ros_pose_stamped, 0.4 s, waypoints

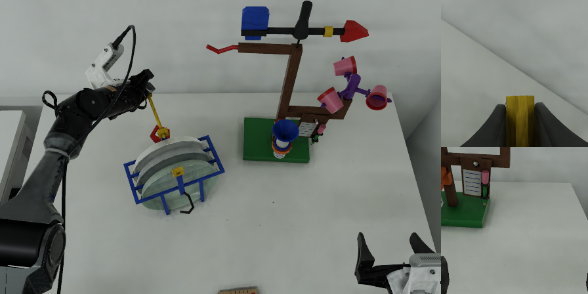R 190 -296 213, 94 -2 -34, -1 -100 2, 87. L 543 172 203, 68 -36 -64, 27 -69 68, 15. Camera -12 5 912, 50 0 -87, 0 -100 0
right_pose: {position: {x: 0.1904, y: -0.2959, z: 0.2126}, orientation: {x: 0.818, y: 0.001, z: 0.575, w: 0.012}}
right_gripper: {position: 0.0871}
left_pose: {position: {x: 0.5430, y: 0.1717, z: 0.2031}, orientation: {x: 0.866, y: 0.259, z: 0.306, w: 0.298}}
left_gripper: {position: 0.0154}

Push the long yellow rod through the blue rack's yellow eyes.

right_pose: {position: {x: 0.1909, y: -0.2952, z: 0.2125}, orientation: {x: 0.818, y: 0.001, z: 0.575, w: 0.014}}
right_gripper: {position: 0.0884}
left_pose: {position: {x: 0.5207, y: 0.1650, z: 0.2020}, orientation: {x: 0.863, y: 0.261, z: 0.314, w: 0.299}}
left_gripper: {position: 0.0000}
